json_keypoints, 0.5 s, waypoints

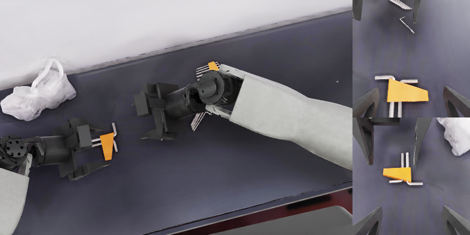R 452 82 73, 1 77 -64, 100 -1 1, 70. L 419 181 42, 0 -80 -60, -100 -1 0, 76. Camera 165 67 1258, 23 -5 -97, -21 -98 0
{"right": {"points": [450.5, -10.1, 150.1, 407.2, 82.5, 72.9, 496.9, 81.7, 73.8]}, "left": {"points": [418.6, 276.8, 113.7, 371.3, 180.4, 41.9, 466.9, 181.3, 41.4]}}

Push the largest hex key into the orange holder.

{"right": {"points": [451.5, -12.4, 155.2, 406.7, 79.6, 77.3, 498.6, 79.1, 78.2]}, "left": {"points": [423.1, 278.8, 129.4, 376.5, 181.2, 58.5, 472.8, 182.3, 59.1]}}
